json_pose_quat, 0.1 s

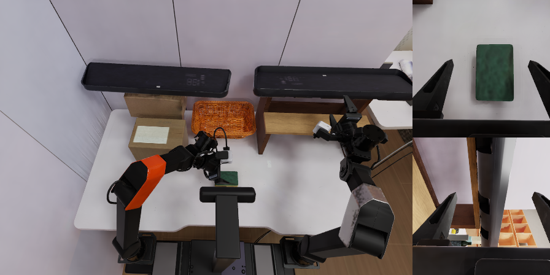R 413 -408 307, 100 0 0, 0 0 100, 92. L 263 -32 88, 3 -72 -70, -100 -1 -3, 93. Camera -111 40 901, 55 2 -84, 2 -100 -1
{"right": {"position": [0.413, -0.408, 0.307], "rotation": [0.500, 0.501, 0.499, 0.501], "gripper": 0.092}, "left": {"position": [0.263, -0.032, 0.088], "rotation": [0.266, 0.652, -0.650, 0.286], "gripper": 0.093}}

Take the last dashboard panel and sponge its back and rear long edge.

{"right": {"rotation": [0.500, 0.501, 0.498, 0.501], "gripper": 0.094}, "left": {"position": [0.258, -0.032, 0.080], "rotation": [0.267, 0.651, -0.656, 0.272], "gripper": 0.094}}
